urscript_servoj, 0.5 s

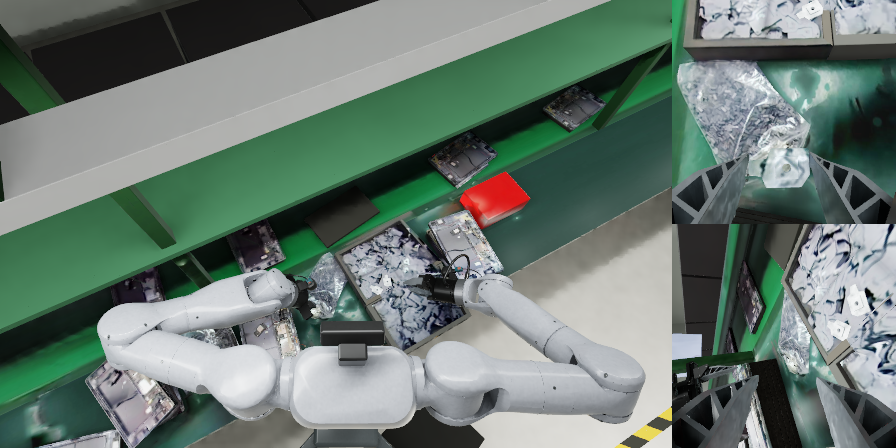R joints -33 5 -6 -116 134 34 13, 301 -187 194, 29 79 -54, -17 -51 -84, 38. L joints 10 -17 20 -135 -72 47 7, 275 114 152, 21 -36 -91, -88 -48 -2, 41. Camera -83 20 1292, 48 1 -88, 0 -100 -1
servoj([-0.5691, 0.0798, -0.1066, -2.0197, 2.3389, 0.5923, 0.2238]) # right
rq_move(130) # right
servoj([0.1678, -0.2916, 0.3530, -2.3602, -1.2522, 0.8156, 0.1185]) # left
rq_move(122) # left

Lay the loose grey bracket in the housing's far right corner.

rq_move(128) # right
servoj([0.1627, 0.0924, 0.4456, -2.3414, -0.8023, 0.6550, -0.3015]) # left
rq_move(145) # left
